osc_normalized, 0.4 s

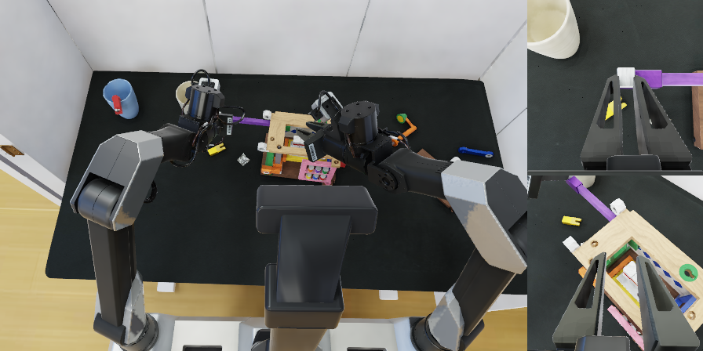R 388 -39 240, 63 56 -53, 63 -77 -7, 27. L 475 170 149, 70 -9 -71, -12 -99 1, 14. Camera -30 40 968, 39 1 -92, 1 -100 -1

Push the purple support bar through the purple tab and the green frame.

[0.000, 0.000, 0.000, 0.000, 0.000, 0.000, 0.42, -0.021, -0.178, 0.007, 0.003, 0.000, 0.002, 1.00]
